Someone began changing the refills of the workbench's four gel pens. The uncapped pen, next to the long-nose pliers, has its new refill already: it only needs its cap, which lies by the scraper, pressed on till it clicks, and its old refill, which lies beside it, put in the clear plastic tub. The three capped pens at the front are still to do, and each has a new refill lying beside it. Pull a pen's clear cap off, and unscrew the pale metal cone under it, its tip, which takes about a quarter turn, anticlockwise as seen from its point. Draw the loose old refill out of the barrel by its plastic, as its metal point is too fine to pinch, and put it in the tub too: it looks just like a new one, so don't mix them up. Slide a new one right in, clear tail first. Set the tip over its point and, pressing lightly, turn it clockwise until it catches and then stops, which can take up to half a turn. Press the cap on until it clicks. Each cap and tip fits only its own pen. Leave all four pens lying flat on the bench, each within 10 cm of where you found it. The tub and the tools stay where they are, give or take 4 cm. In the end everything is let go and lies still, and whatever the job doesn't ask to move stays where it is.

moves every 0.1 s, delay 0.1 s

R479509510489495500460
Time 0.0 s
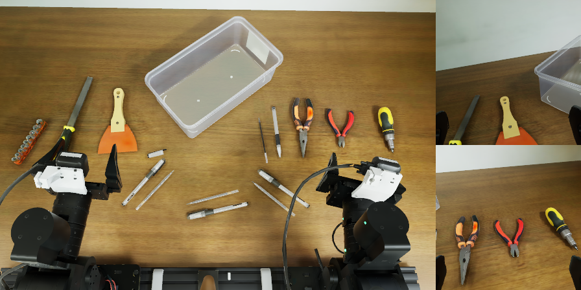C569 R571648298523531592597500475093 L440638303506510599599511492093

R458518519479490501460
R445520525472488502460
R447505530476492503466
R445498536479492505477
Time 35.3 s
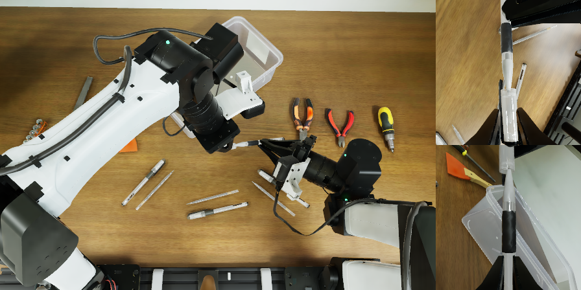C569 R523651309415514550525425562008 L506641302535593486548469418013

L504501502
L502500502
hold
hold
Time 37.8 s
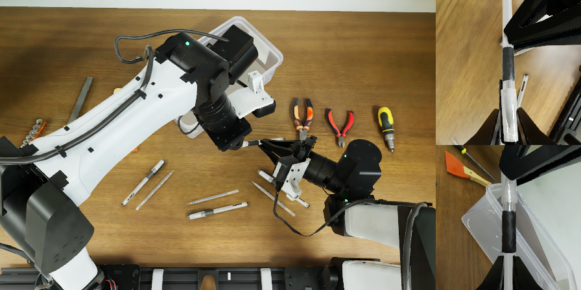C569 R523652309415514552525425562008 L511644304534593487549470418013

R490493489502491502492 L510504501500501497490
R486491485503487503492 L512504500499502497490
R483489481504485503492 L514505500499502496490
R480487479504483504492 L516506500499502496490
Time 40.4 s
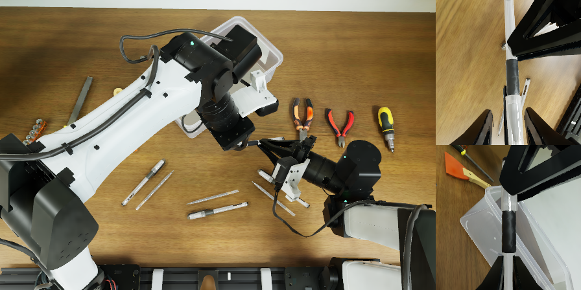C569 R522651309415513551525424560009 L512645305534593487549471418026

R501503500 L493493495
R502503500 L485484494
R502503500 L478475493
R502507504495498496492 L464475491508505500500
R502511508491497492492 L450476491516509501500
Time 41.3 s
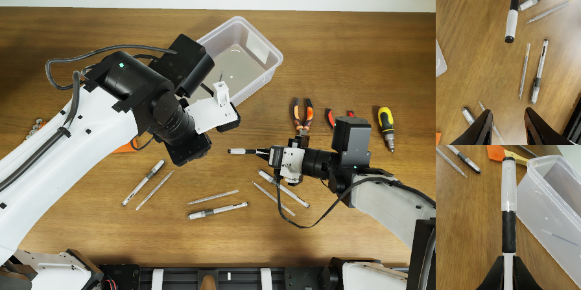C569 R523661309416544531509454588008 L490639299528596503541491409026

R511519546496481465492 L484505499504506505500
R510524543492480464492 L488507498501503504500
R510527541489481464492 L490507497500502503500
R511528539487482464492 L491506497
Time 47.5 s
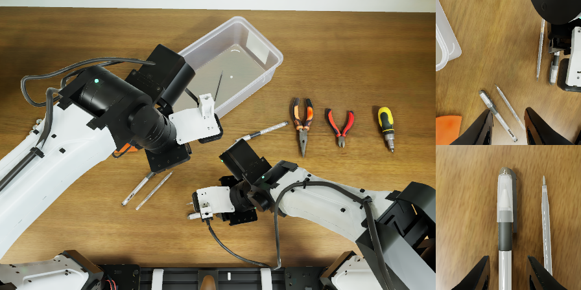C569 R500684279454588492478498598029 L484640299523597508534500406026

R502506498
R502506498
R502506498
R501504498
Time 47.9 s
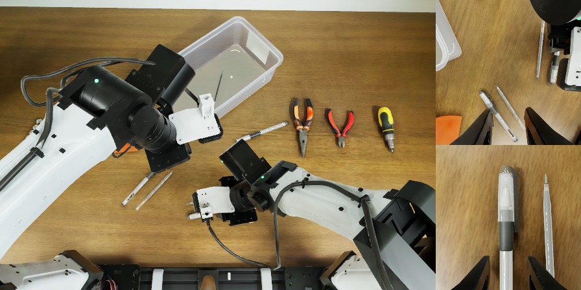C569 R501685279454588491478499598029 L484640299523597508534500406026

R501502499
hold
hold
R500500500500499499470 L503499500498499499500
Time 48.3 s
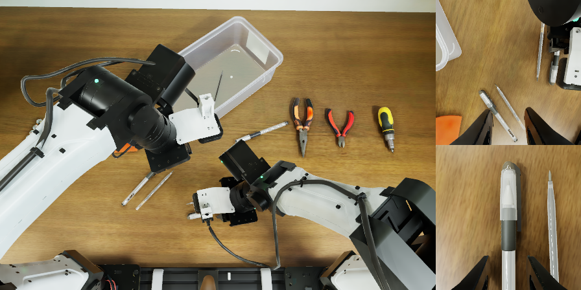C569 R501685278455589490478499598029 L484640299523597508534500406026

R500500500500500500470 L507498500496498498500
R500500500500500499491 L510497500495497498500
R500500500500500499491 L513496503494496497500
R500495500500500499491 L514496504494496497500
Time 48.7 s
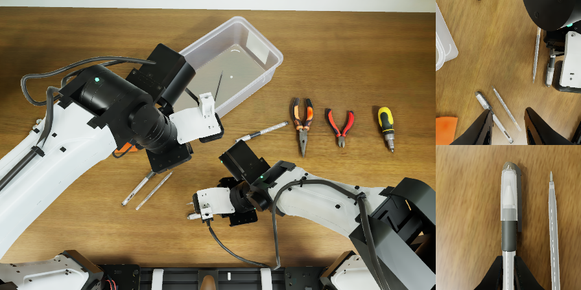C569 R501685278455589490478500598010 L485640299524597506536497407026

R500489500 L515496503494496497500
R499475502 L516496503494496497500
R497462505 L516496503494496497500
R497452520513501511491 L516496503493497497500
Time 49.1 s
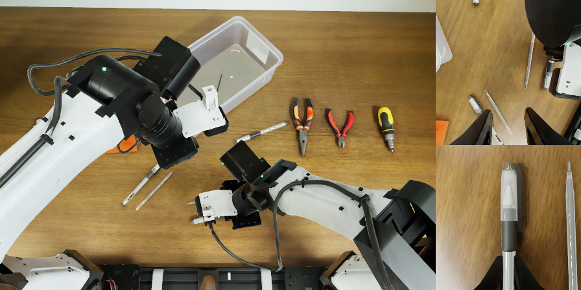C569 R504684275459590485478506597010 L487639299527596502541490409026

R498449534522503520491 L516496502493497497500
R510454540527504525491 L517496503493497497500
R521464537527504527491 L517497502493497497500
R525469534528503528491 L517498502493497497500
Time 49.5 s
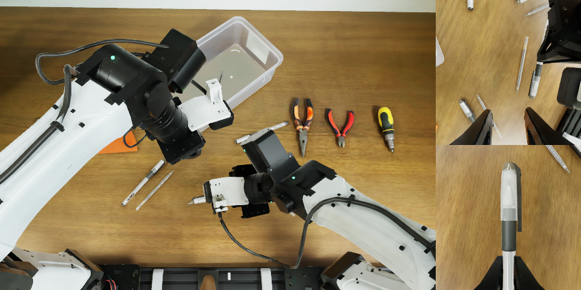C569 R505670286443581509485479596010 L490638300529596497544483412026

R524468532529502529491 L517498501493497497500
R523467529529500529491 L517498501494497497500
R523467526528499529491 L517498502494497497500
R522468524527498529491 L518499502494498497500
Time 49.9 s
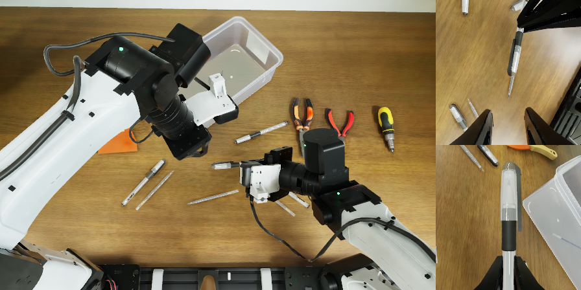C569 R516660302425551542505441580010 L493638300532594492548477415026

R521472521524498529491 L519500502494498498500
R512488504508496520491 L523503503495500499500
R504503491492495512491 L526505504497500499500
R499500490492495507491 L527509505
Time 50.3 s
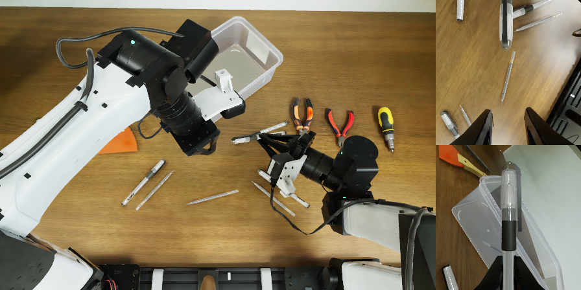C569 R522652311417516554522421557010 L497638301534593489550472418026

R500496496496498504491 L526511506
R502498498497499503491 L521507507
R502497499498500502491 L515504505
R502498500 L511501504
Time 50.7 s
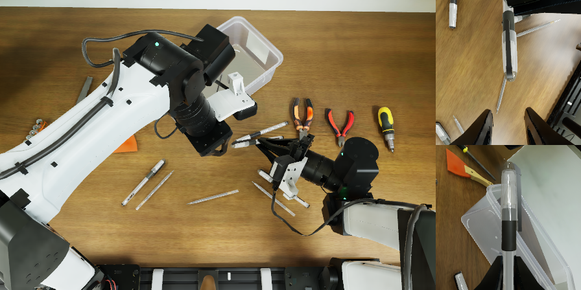C569 R522652309415515551523424561010 L502641301533593487551470419026

R501498500 L511500504
R501498500 L511500503
L511500503
L507501502
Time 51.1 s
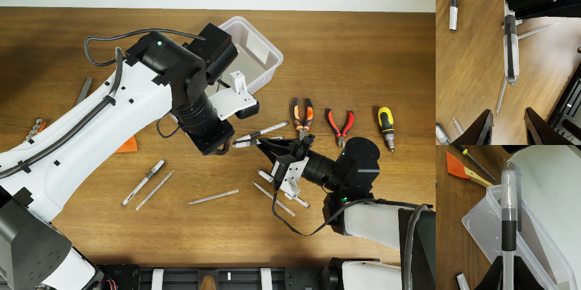C569 R522651309415515551524425562010 L503641302534593487550470419026

L504501501
L502500501
hold
hold
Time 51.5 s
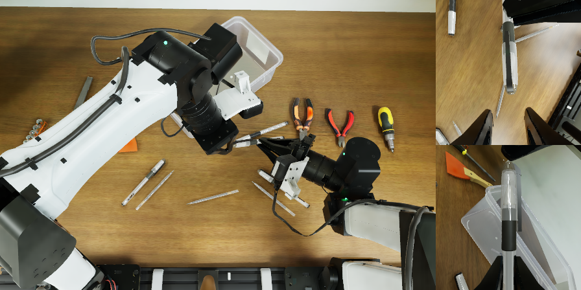C569 R522651309415515551524425562010 L505641302534593487550470418026

hold
hold
L507506502
L513511504
L517514505
